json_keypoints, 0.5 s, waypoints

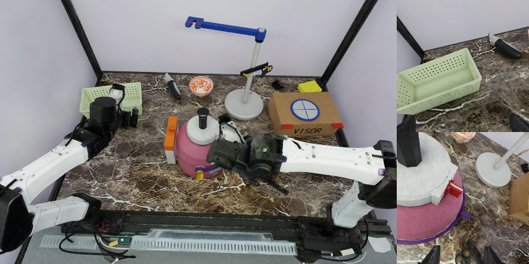R 192 -66 222, 74 7 -67, 34 -89 29, 44. L 349 331 202, 90 4 -43, -5 -98 -21, 91. Camera -198 36 863, 56 2 -83, 4 -100 0
{"right": {"points": [103.1, -73.8, 302.6, 180.7, -37.0, 212.9, 202.8, -94.3, 231.4]}, "left": {"points": [240.9, 325.5, 254.3, 345.9, 276.5, 190.5, 351.8, 385.1, 213.7]}}

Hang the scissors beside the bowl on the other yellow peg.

{"right": {"points": [125.2, -190.6, 241.8, 127.6, -163.5, 122.2, 167.9, -193.8, 126.9]}, "left": {"points": [241.0, 325.6, 254.4, 346.0, 276.6, 190.7, 351.9, 385.2, 213.9]}}
